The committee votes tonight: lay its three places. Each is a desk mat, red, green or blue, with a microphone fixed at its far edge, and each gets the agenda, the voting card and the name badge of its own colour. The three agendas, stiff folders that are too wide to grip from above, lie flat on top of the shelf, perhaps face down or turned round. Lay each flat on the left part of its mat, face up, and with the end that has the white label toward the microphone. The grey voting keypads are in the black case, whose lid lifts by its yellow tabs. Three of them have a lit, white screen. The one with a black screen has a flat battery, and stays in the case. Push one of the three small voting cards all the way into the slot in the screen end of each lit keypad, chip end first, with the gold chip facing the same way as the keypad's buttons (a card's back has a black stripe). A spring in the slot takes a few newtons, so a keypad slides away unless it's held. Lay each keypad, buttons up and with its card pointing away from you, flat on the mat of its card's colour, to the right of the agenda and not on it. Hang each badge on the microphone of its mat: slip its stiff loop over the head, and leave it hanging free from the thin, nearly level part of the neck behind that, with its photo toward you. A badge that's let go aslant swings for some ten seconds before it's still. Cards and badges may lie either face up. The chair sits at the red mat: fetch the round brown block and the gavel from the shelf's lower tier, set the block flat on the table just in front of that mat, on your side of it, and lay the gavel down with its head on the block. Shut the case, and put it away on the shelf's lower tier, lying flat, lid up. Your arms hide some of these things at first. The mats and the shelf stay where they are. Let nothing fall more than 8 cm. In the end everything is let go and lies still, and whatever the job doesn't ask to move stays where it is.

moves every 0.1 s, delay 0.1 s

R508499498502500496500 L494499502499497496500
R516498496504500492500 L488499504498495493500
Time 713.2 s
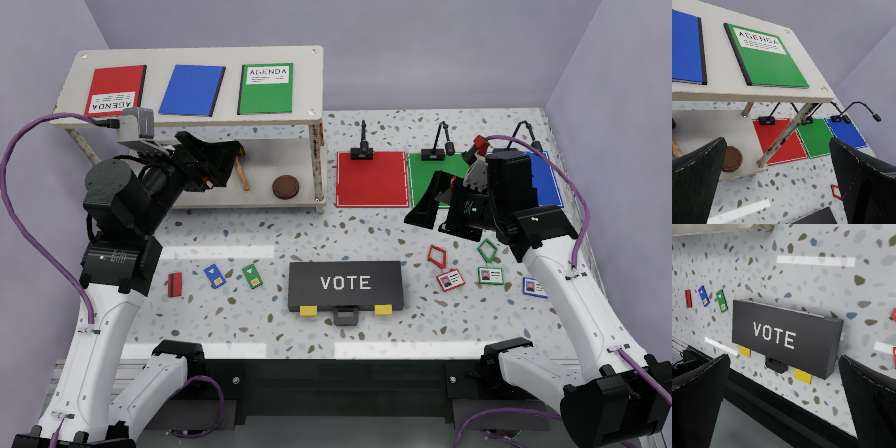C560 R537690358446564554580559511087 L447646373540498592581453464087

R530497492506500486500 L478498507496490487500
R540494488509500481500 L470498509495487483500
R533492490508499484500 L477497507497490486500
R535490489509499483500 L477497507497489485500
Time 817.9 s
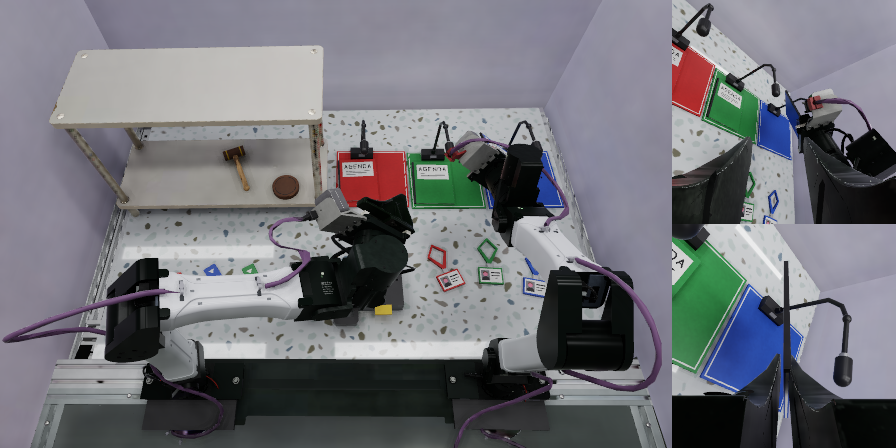C560 R585702403500540592555424534005 L519669356514510599562422499044

R520527505497490477495 L488525483499506526500
R522530507497487474495 L486529480499507530500
R524534506496486472495 L485530479499507532500
R522533506497485471495 L483529479499508532500
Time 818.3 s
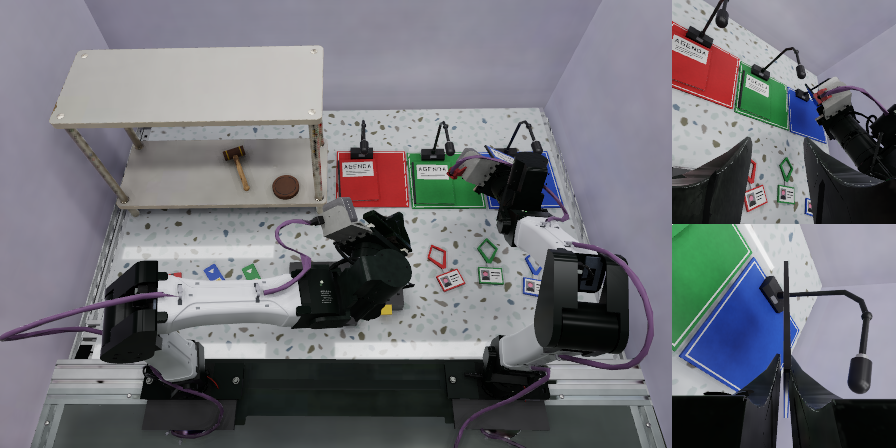C560 R592711403500546589537418543005 L518676351517514597578437496044

R519528507499484470495 L482530480499508533500
R515520508501485472495 L480531481499508533500
R513515508502486475495 L480529481500508533500
R508506507503490481495 L479529481500508533505
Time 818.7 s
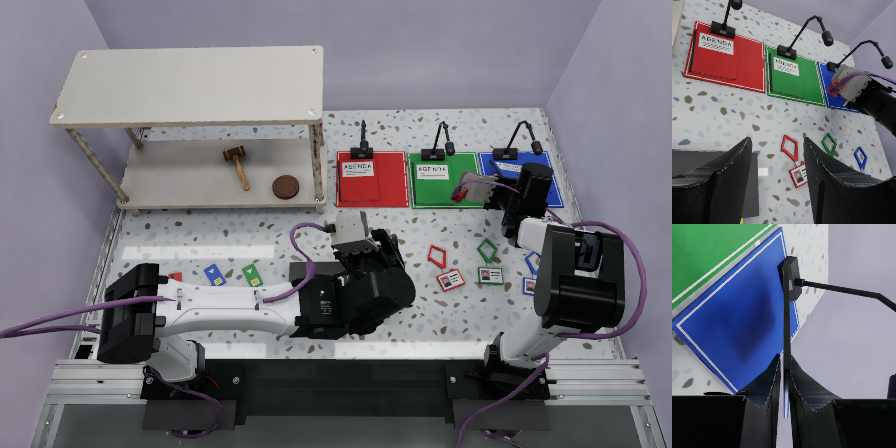C560 R597721404499551586512415551005 L515684346520521596591459490044

R504501506503493487495 L478529482500508533505
R501499504503496492495 L477529483501509533500
R500499502502498495495 L476530483501509534500
R500501501502498496495 L476531484501509534500
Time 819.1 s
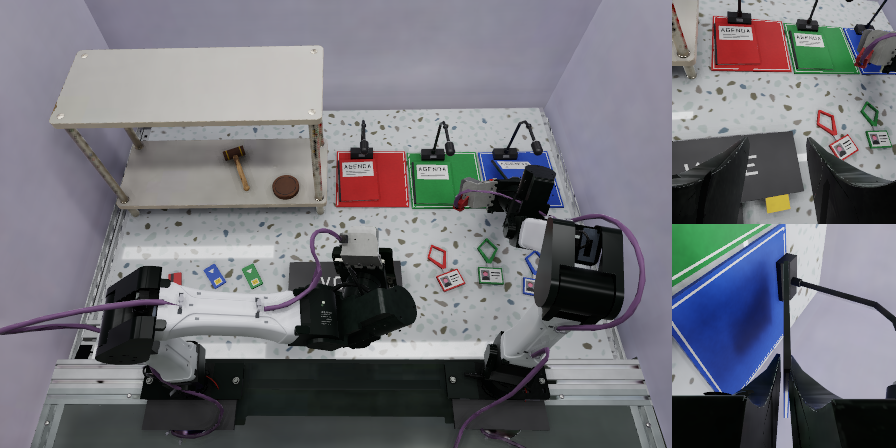C560 R598720405499550587503413550005 L511692341521527594597485482049

R500502501501499496495 L477528484501509534500
R501502500501499497495 L476528485501509534500
R500504499 L475531485502509535500
R502502499 L474532486502509536500
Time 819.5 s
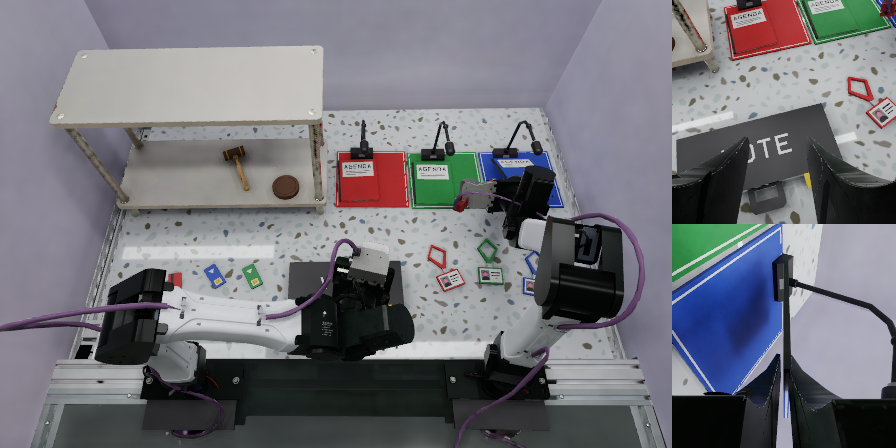C560 R598720406499549587500413549005 L507698336522533592596509474049

L473530487502509535500
L473528488502509535500
L472526489502509535500
L472524489502509535500
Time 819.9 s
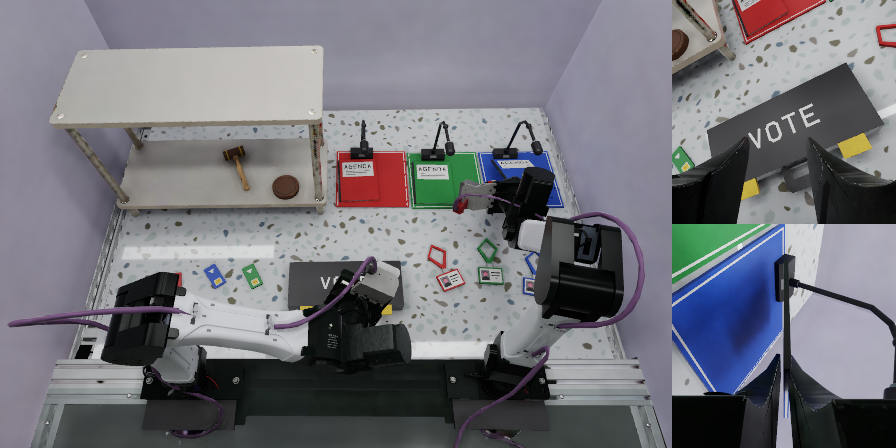C560 R598721405499549587499413549005 L502705332520539590587535466049

L472524490502510535500
L471522491503510535500
L471521491503510535500
L471519492503510535500
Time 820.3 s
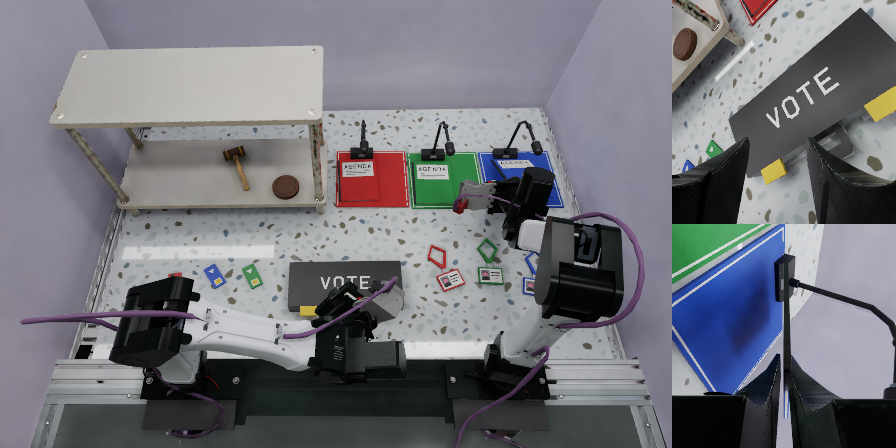C560 R598721405499549587499413549005 L497711329516544588572557459049

L471517492503510535500
L470515493503509534500
L471514494503509534500
L471513495503509535500
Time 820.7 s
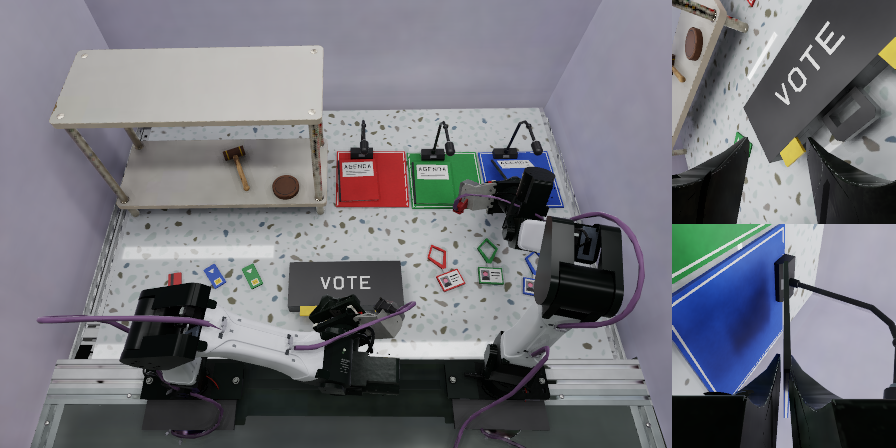C560 R598721405499549587499413549005 L492716326511547587551573454049

L471511496503509534500
L475507497503508527500
L477504498503507525500
L480503499503506522500
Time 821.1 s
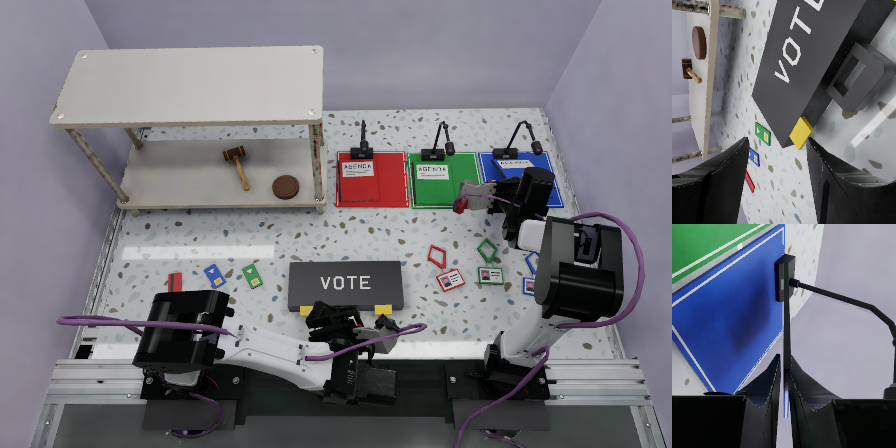C560 R598721405499549587499413549005 L487720325507549587530582451049

L481503499503506522500
L482503499503506521500
L482501499503506521500
L482501499503506521500
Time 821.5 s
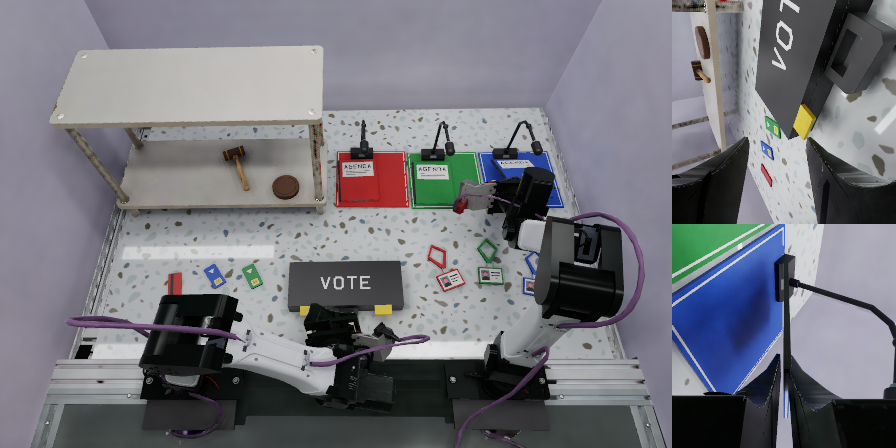C560 R598721405499549587499413549005 L485721324503550587517585451049

L483501500503505519500
L485499501503504516500
L487498501503503512500
L489497502503503510500
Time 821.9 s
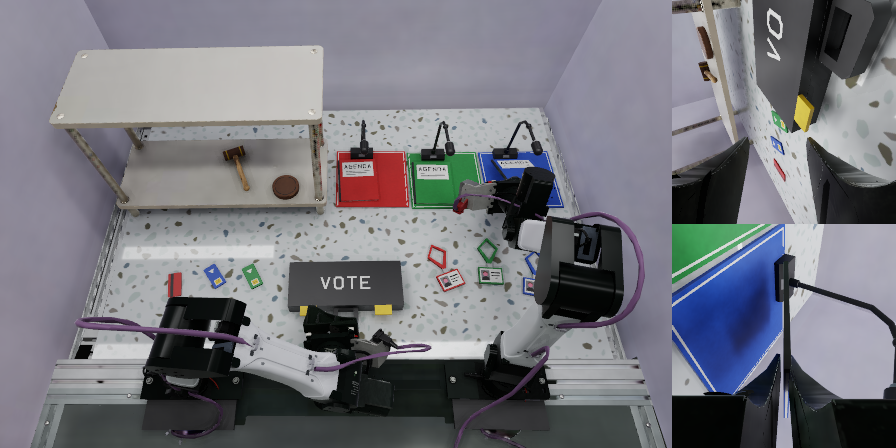C560 R598721405499549587499413549005 L483722324501550587508586450049

L490497502503502509500
L490497502503502508500
L490497502503502508500
L492497501503502507500
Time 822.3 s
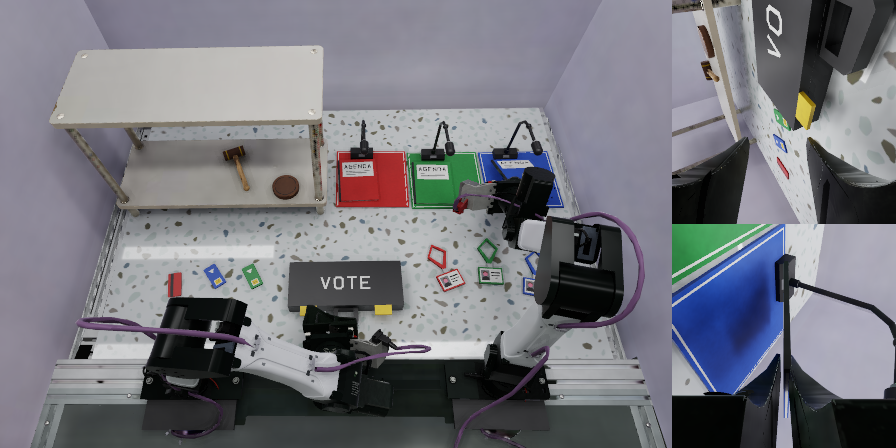C560 R598721405499549587499413549005 L482722324500549587505587451049

L495497501502502505500
L498497501502501502500
L499497502
L501498502
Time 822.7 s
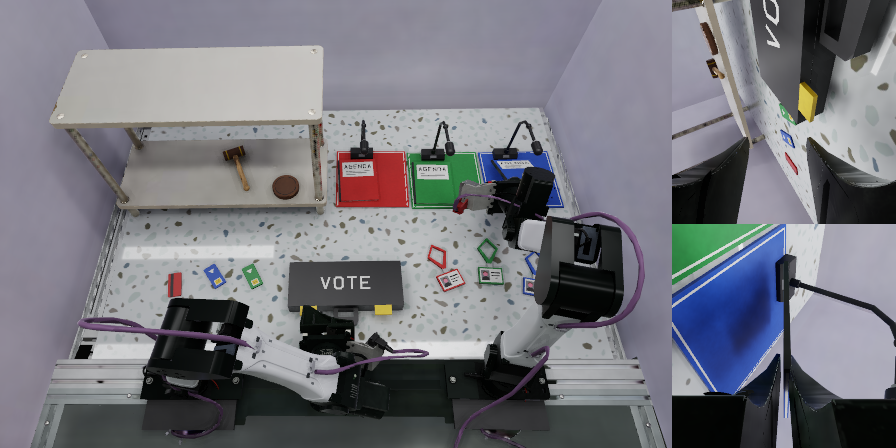C560 R598721405499549587499413549005 L480722324498549587500587451049

L501498502
L502498501
L502498501
L502499501
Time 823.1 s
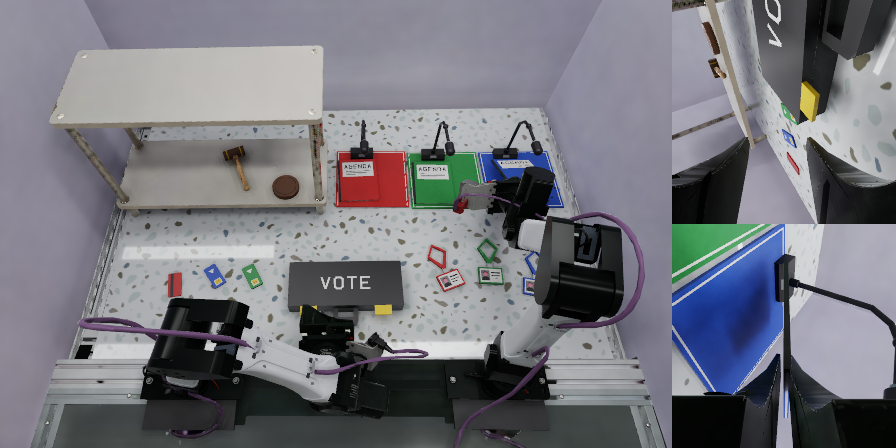C560 R598721406499549587499413549005 L480722324498548588500588452049

hold
hold
hold
R497505501
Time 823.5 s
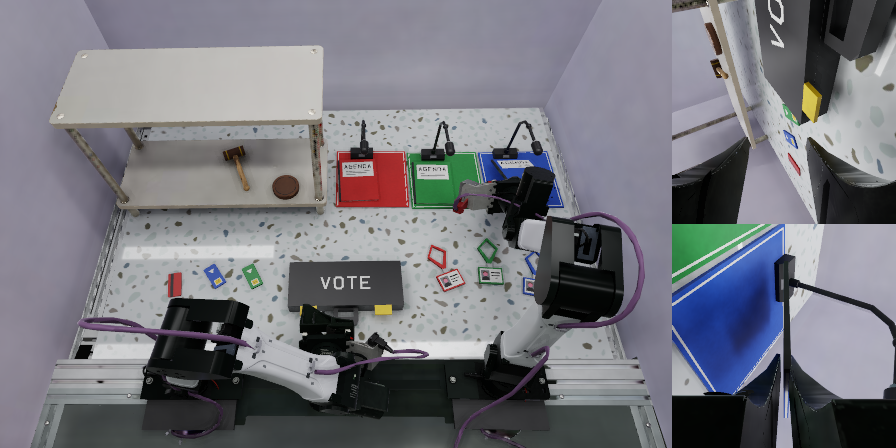C560 R598721406499549587499413549005 L480721324499547588500588453049

R494509502
R495510503
R494510503
R493507504
R492505504503499499495
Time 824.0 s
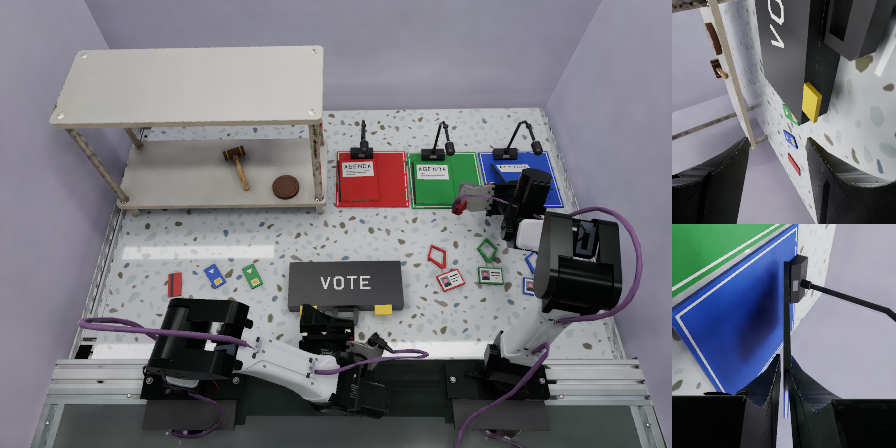C560 R598724406500551586500414551005 L480721324499547588500588453049

R492507503
R493505502
R494507500
R495508499
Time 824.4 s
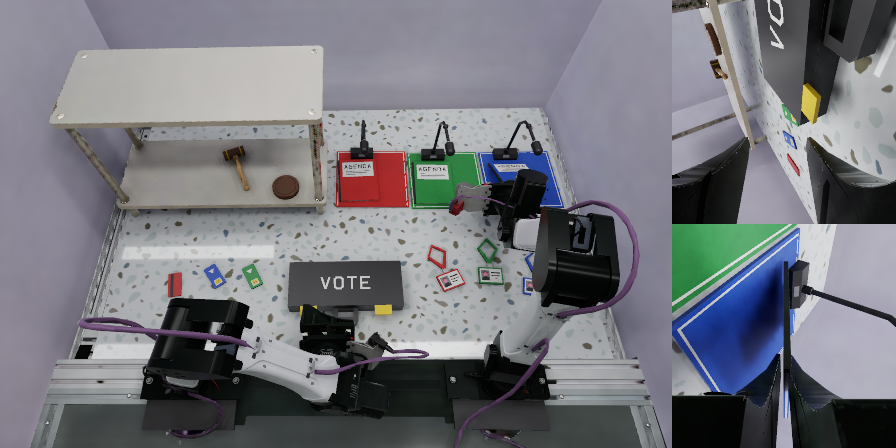C560 R597726407500550587499413550005 L480721324499547588500588453049

R495507498
R494507497
R494505496
R494505496
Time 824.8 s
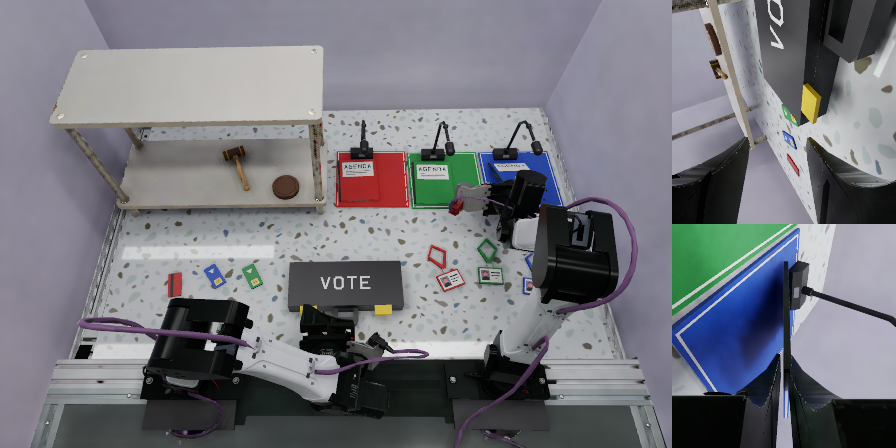C560 R598726408501549587499413549005 L480721324499547588500588453049

R494506496
R494506495
R495506496
R497505497
